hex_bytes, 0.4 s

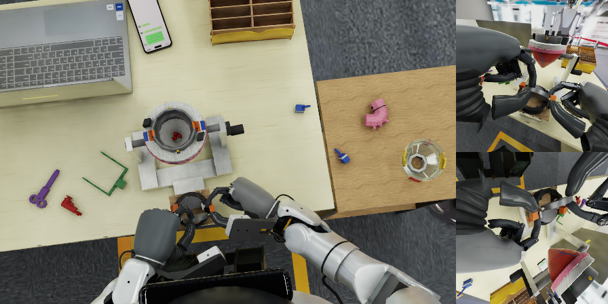R -37 1121 104, -92 33 -23, -23 4 97, 10, tips 64 101 104, 65 118 142, 46 91 76, 21 106 83, 1 113 79. L -72 1092 80, 48 80 37, 15 34 -93, 5, tips 58 -116 84, 55 -128 120, 32 -104 59, 13 -114 66, -8 -116 61. Camera 1233, 0 98 20, 100 0 0

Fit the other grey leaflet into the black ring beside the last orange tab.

7FE7FF7FC7FD7FB7FBFFF8008008008008008008008008008008008008008008007E480C84482F7D87B7FFF800800800800800800800800800800800800800800800
